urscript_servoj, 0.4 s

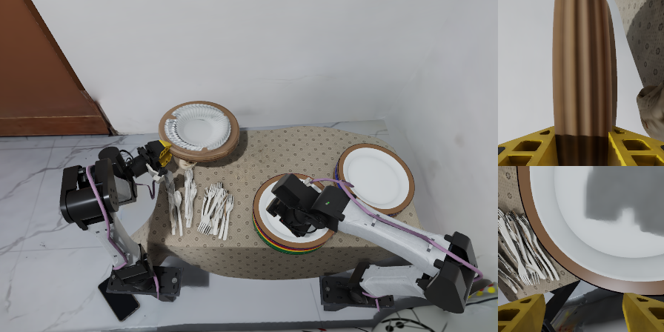R joints 57 72 58 -53 3 89, 162 -74 159, 26 30 -92, -48 -79 -39, 54. L joints 20 104 30 63 66 99, 381 288 138, 69 -72 -8, -7 4 -100, 29. Camera -159 19 965, 51 1 -86, 5 -100 2
servoj([1.0011, 1.2597, 1.0125, -0.9193, 0.0548, 1.5466]) # right
rq_move(110) # right
servoj([0.3442, 1.8191, 0.5285, 1.0938, 1.1446, 1.7305]) # left
rq_move(176) # left

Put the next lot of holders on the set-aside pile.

servoj([0.8698, 1.0004, 0.8113, -0.9549, -0.0105, 1.5120]) # right
rq_move(107) # right
rq_move(255) # left
